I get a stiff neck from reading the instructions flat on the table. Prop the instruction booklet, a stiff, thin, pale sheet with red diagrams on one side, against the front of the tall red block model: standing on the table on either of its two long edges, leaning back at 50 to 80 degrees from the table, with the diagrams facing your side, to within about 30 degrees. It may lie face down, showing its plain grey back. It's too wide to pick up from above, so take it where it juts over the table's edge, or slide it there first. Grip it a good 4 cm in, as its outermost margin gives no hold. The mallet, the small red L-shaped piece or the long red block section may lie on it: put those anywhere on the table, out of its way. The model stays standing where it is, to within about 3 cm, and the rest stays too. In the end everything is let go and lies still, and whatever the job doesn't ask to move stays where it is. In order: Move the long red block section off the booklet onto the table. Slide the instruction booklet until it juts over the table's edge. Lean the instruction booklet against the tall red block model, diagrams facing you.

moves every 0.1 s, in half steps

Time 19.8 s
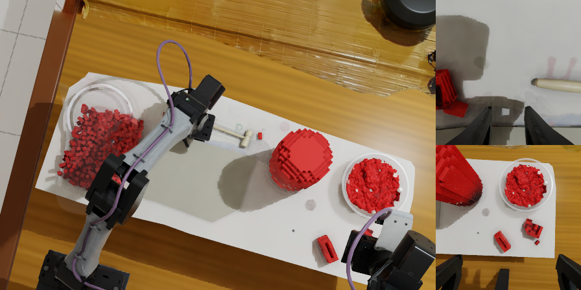C581 R579797248510587547597502476079 L483870316499600504598502478027

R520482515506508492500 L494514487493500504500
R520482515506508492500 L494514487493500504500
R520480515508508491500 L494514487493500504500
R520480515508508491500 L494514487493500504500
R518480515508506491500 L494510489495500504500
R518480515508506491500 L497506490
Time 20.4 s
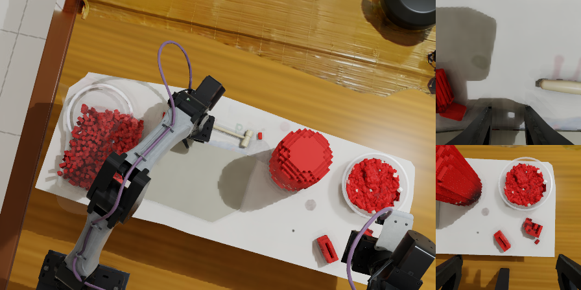C581 R579797248511588547597502476079 L483872315497600502598503478027

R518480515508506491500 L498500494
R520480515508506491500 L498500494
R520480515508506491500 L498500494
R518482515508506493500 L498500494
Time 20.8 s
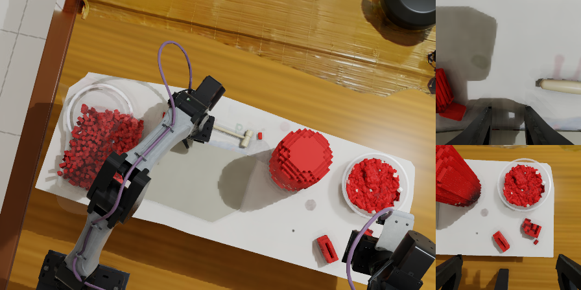C581 R579797248511587547597501475079 L483872315497600502598503478027

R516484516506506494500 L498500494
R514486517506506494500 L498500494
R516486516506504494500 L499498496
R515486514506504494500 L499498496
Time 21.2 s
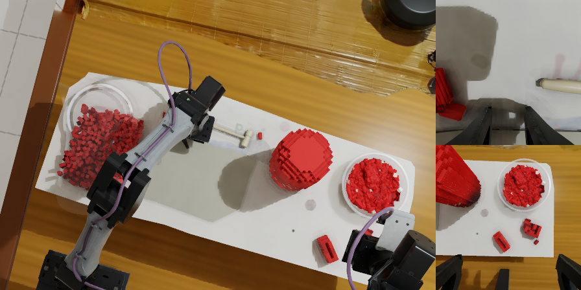C581 R579796248511587547597501475079 L483872315497600502598503478027

R515486514506504494500 L499498496
R513486515506504494500 L499498496
R515486514506504494500 L499498496
R515486514506504494500 L499498496
R515486514506504494500 L499498496
R513486515506504494500 L499498496
R513486515506504494500 L496498493
R513486513506504494500 L492500488
R512488511506504494500 L482500478
R512488511504504494500 L474500471
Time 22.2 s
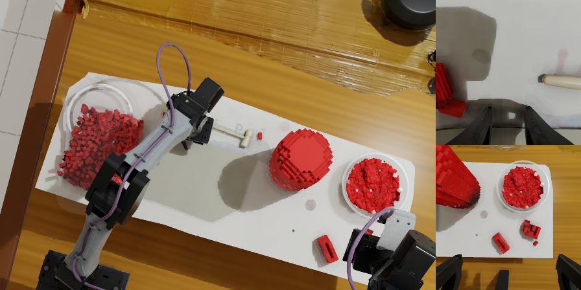C581 R580796249512587548597501474079 L482872313498600502598503478027

R510488511505504496500 L465498465
R510490511505502496500 L464496467
R509490510505502496500 L464500467498494501500
R509492510505502496500 L464498467500490500500
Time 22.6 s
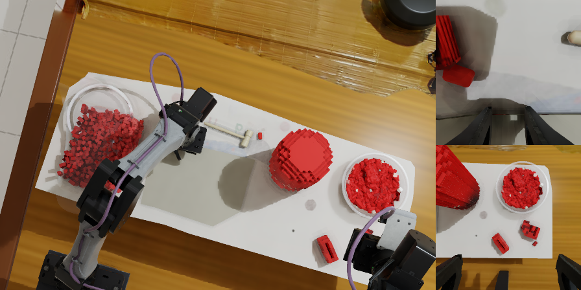C581 R580796249513587548597500474079 L478872307497600501598503479027

R509492510505502496500 L468498466499484498500
R508492510504502494500 L467494464500478500500
R509492510504502494500 L470488466500474500500
R509492510505502496500 L472488465500472500500
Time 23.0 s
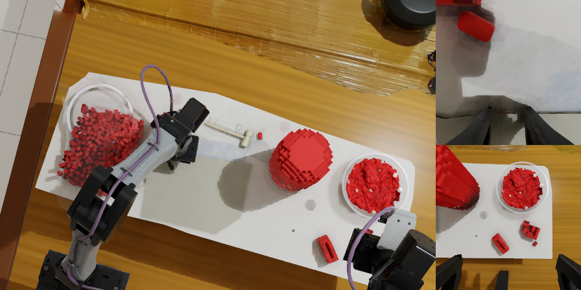C581 R580796249513587548597500474079 L474872301497600500599503486027

R509492510505502496500 L474486464502470499500
R508492510505502496500 L477488468503470497500
R508492510505502496500 L481492468505470496500
R509492508505502496500 L486494471505470496500
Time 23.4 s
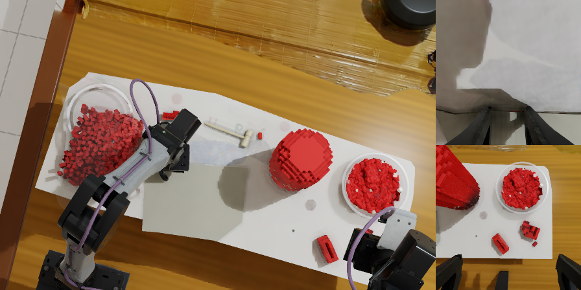C581 R580796249513587548597500474079 L469871294496600498600504502027

R509492508505502496500 L489494468505470496500
R507492508505502496500 L488496462504470499500
R507492508505502496500 L485498454500470500500
R507492508504502494500 L486498452500470500500
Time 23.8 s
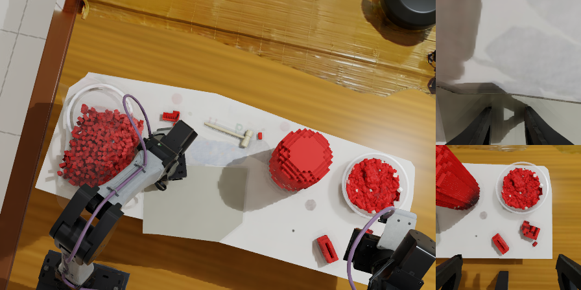C581 R580796249513587548597500474079 L467871288497600501599503516027

R509492510505502496500 L486500452498470501500
R509492508505502496500 L488504451498470501500
R509492508505502496500 L490506451498470501500
R507492508505502496500 L491506452498472501500
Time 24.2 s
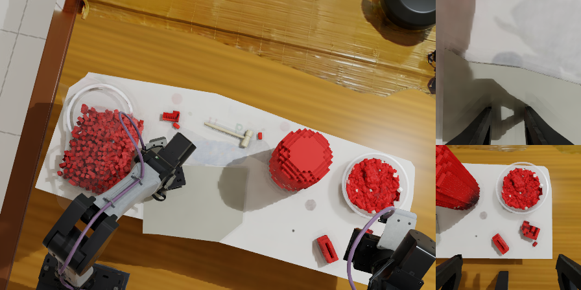C581 R580796249513587548597500474079 L466871283498600502596502528027

R507492508505502496500 L490506455496478501500
R507492508504502494500 L491502459494480502500
R507492508503502497500 L490502461492482502500
R509492508505502496500 L491502461492484501500
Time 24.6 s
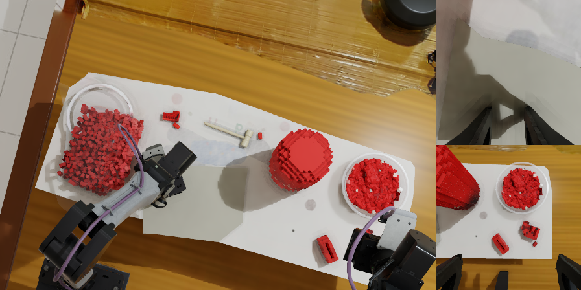C581 R580796249513587548597500474079 L466871279497600504593501537027

R509492508505502496500 L491502461492486501500
R509492508503502497500 L491502465492490501500
R507492508503502497500 L492502469492490501500
R507492508504502494500 L494500468492490501500
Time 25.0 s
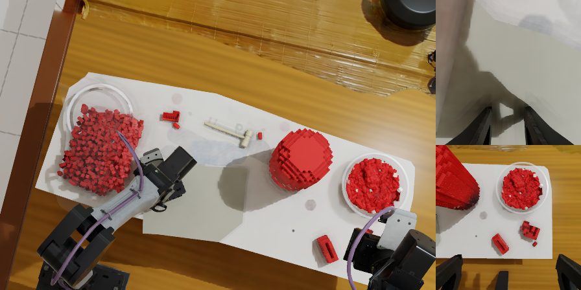C581 R580796249513587548597500474079 L465871277497600503591501541027

R507492508505502496500 L493500471492492501500
R509492508505502496500 L494502475492494501500
R509492508505502496500 L493502479494496500500
R507492508505502496500 L493502479494498500500
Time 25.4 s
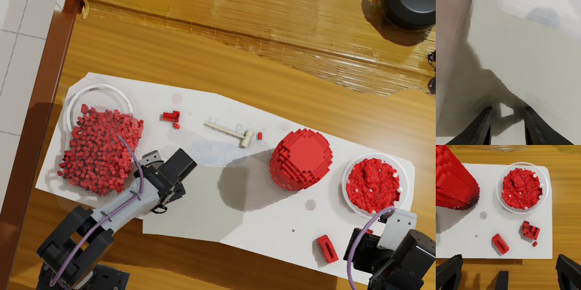C581 R580796249513587548597500474079 L465871276497600503590501544027

R507492508505502496500 L500500500500500500500
R507492508503502497500
R507492508505502496500
R507492508505502496500
R509492508505502496500
R507492508504502494500
R507492508503502497500
R509492508503502497500
R509492508505502496500
R507492508505502496500
R507492508505502496500
R507492508505502496500
R507492508505502496500
R507492508503502497500
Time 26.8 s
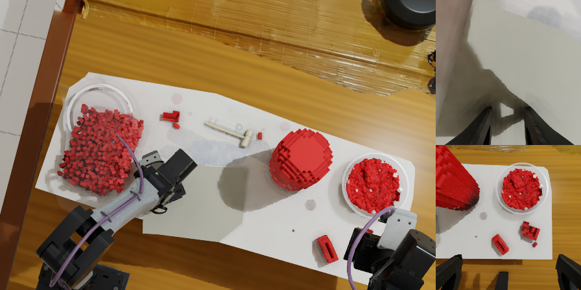C581 R580795249513586549596500474079 L465871275497600503590501544027

R506492506
R506494504
R506494504
R506496504
R504496505
R504496505
R504496505
R506496504
R506496504
R504496505
R504496505
R503496503
R503496503
R503496503
R503496503
R503496503 L502500499
R503496503 L503502497498498501500
R503496503 L506506494
R503496503 L510508491496494499500
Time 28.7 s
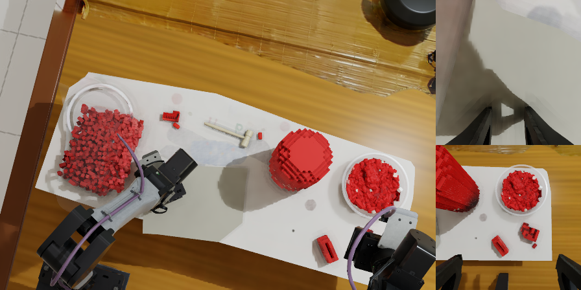C581 R581795250513586549596500473079 L465871275496600502589502545027

R503496503 L516510484496492499500
R503496503 L524510477496488499500
L532510471497486497500
L539512464496484495500
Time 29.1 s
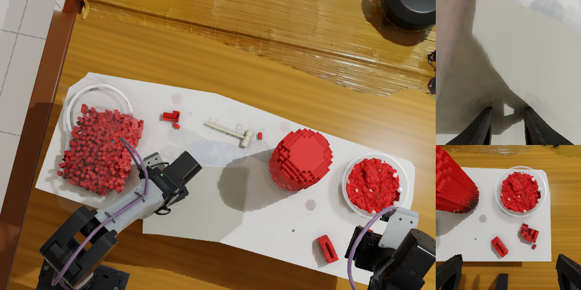C581 R581795250514586550596500473079 L467871274494600503587504549026

L542512461494482496500
L543512459494480494500
L545508456494480494500
L546506454493480492500
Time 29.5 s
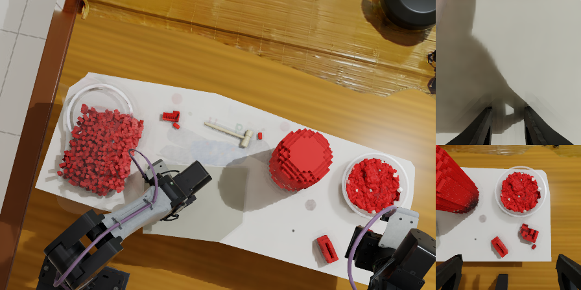C581 R581795250514586550596500473079 L471871270493600504583503556026

L546506455493480492500
L543504459493478492500
L542504461494476494500
L543504463494476494500
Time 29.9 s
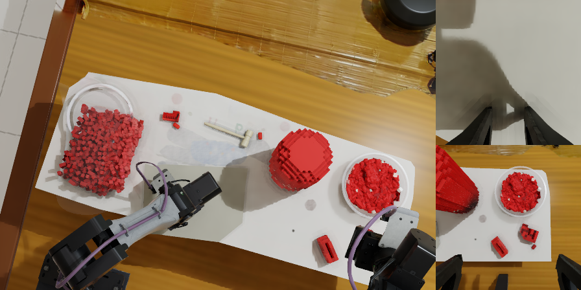C581 R581795250514586550596500473079 L476871265494600502579503562026

L541506464496478495500
L538508467496480495500
L533508472496484495500
L530506476496486495500
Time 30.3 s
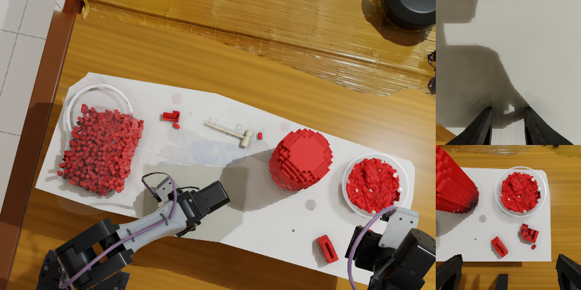C581 R581795250514586550596500473079 L480871262494600502572503569026

L528506476496488493500
L530508476496488493500
L528508476496490493500
L527508479496490493500
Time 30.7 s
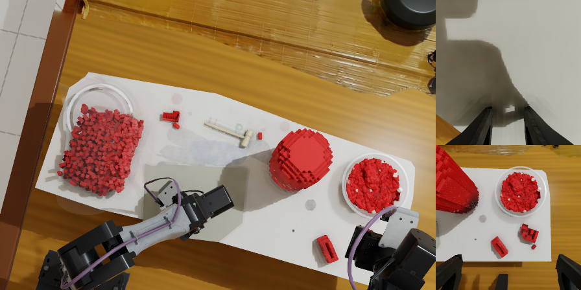C581 R581795250514586550596500473079 L482871260494600502569503572026

L529508478496492493500
L525508481496494493500
L522506484496498493500
L518506486496500493500
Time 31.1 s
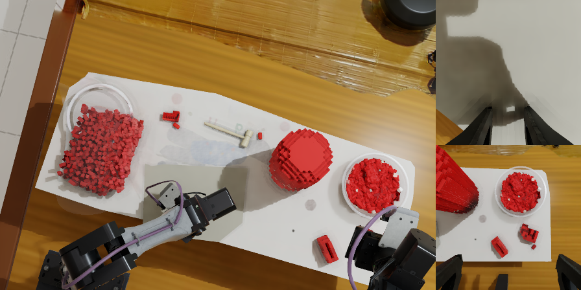C581 R581795250514586550596500473079 L483871259494600502566503575026

L519508487496500493500
L500500500500500500500
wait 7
L496488508
L492478515
L491454530500504500500
L488432546502510499500
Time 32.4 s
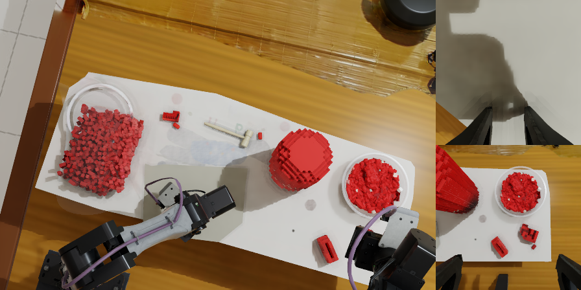C581 R581795250514586550596500473079 L482869260493600499567505574026

L494430565503522497500
L494438571503536497500
L494456578503548497500
L493472582502556499500
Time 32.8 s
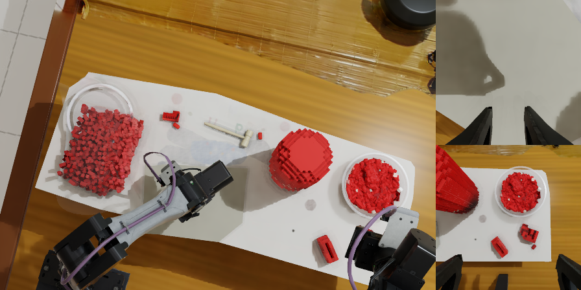C581 R581795250514586550596500473079 L483862271496600501576503564026

L492486587500560500500
L492496587499562503500
L493494588501564502500
L496492590502566499500
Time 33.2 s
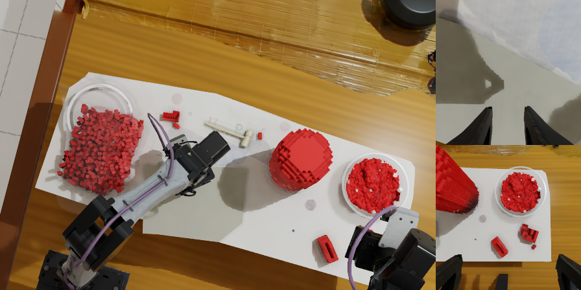C581 R581795250514586550596500473079 L482862285496600500591504542026

L496490590502566499500
L496490590502566499500
L496492590502564499500
L495492588500564500500
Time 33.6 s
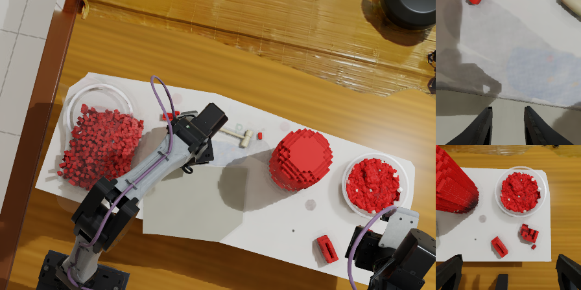C581 R581795250514586550596500473079 L483862299498600500599502514026

L494494586500562500500
L493494582501560502500
L490494554501546502500
L490504539501536502500
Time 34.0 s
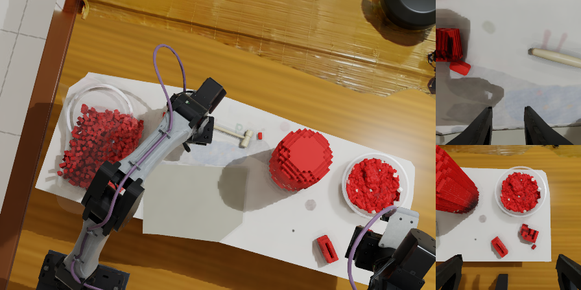C581 R581795250514586550596500473079 L483863311498600500599502489026

L491514530501530502500
L494512527503522501500
L495520525504514501500
L495518518506508498500
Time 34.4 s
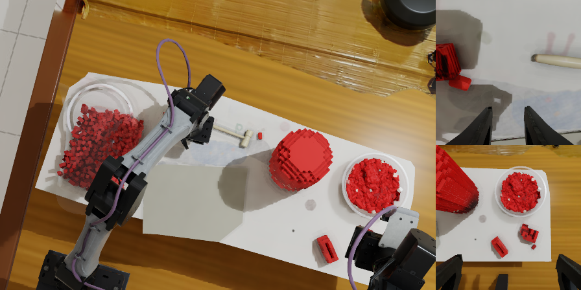C581 R581795250514586550596500473079 L483866312497600498598503479026

L498518520506504498500
L497522518506502498500
L495524516
L494522515
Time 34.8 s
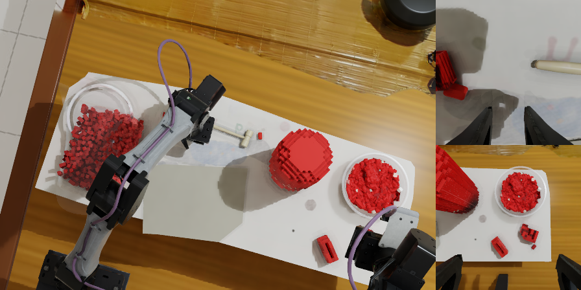C581 R581795250514586550596500473079 L483868313497600498597503478026

L496522514506500498500
L496522514506498498500
L496518514506498498500
L497516516506498500500
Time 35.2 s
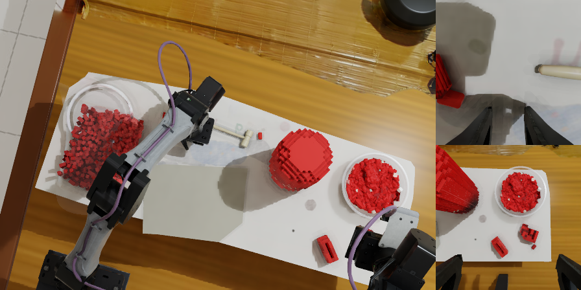C581 R581795250514586550596500473079 L483871313497600498597502478026

L497514516506498500500
L497510516506498500500
L496508514
L495506512
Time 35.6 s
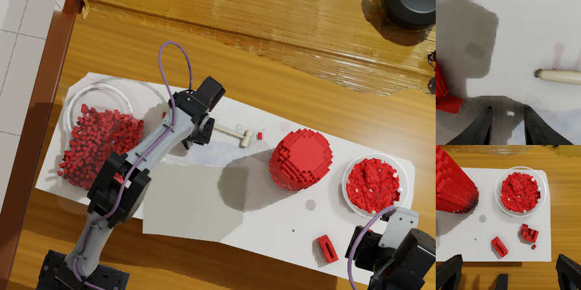C581 R581795250514586550596500473079 L483872313497600498597502478026

L495506512
L495504512
L495504512
L495504512
L495504512
L495504512
L495504512
L495504512
L497504511
L497504511
L497502511
L497504511
L497504511
L497504511
L497502511
L497502511
L497504509
L497504511
L497502511
L497504509
L497502511
L497502511
L494504506504498499480
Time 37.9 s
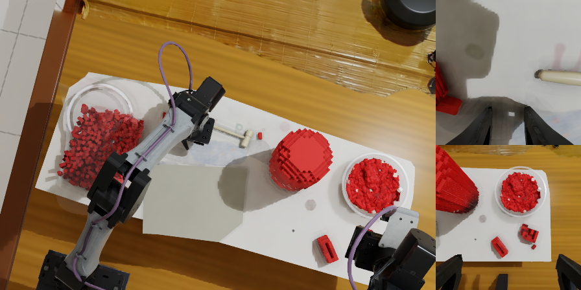C581 R581795250514586550596500473079 L483872313497600498597502478026

L490504501504498499480
L479506486502494499490
L470506472500492500500
L459506463497490503500
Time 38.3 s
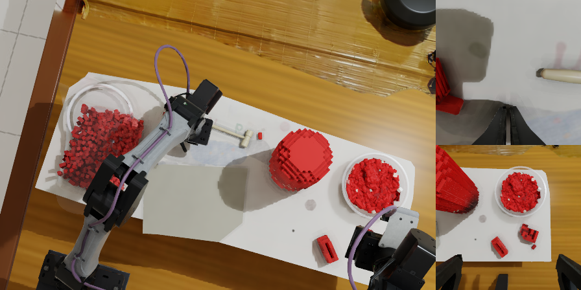C581 R581795250514586550596500473079 L482872312500600502598500479003

L446506457491488505500
L438510459490486508500
L433512461490484508500
L427510463488484508500
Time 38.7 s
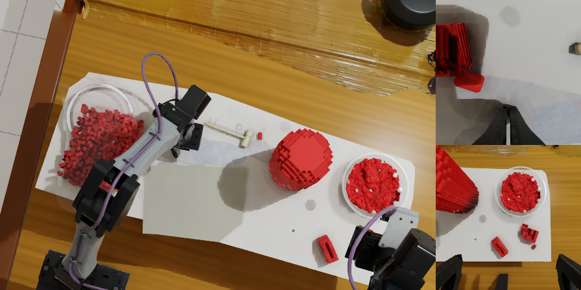C581 R581795250514586550596500473079 L476872309502600501599499484003

L422512462488486508500
L422514462487486511500
L424516460487486511500
L433516455487488513500
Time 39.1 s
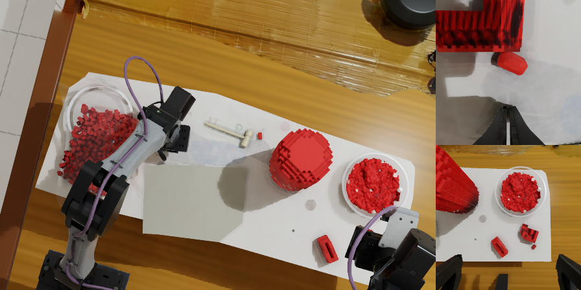C581 R581795250514586550596500473079 L469872307504600500599496490002

L439512448488488514500
L447514441488488514500
L456512436488488514500
L462512435488488514500
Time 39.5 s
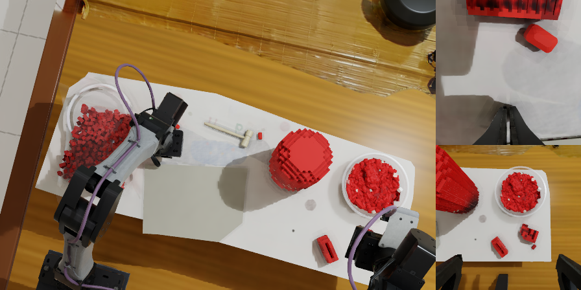C581 R581795250514586550596500473079 L466872304504600501600496494002

L468508435485490513500
L466506429485488513500
L469502432485492513500
L475498435487494513500
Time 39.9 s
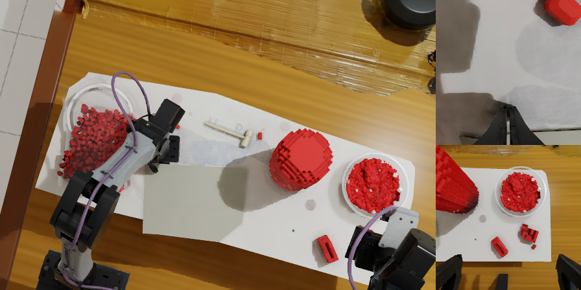C581 R581795250514586550596500473079 L464872299503600500600497499002

L479498435489496512500
L480492439489496510500
L481496443490494509500
L483496447492492507500
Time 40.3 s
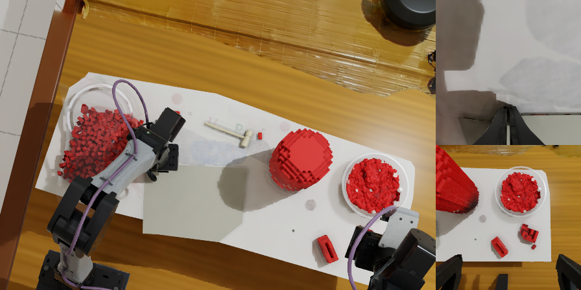C581 R581795250514586550596500473079 L463872294501600498600499500002

L485496448492490507500
L488496449494490506500
L490494451494488506500
L490494451495488504500
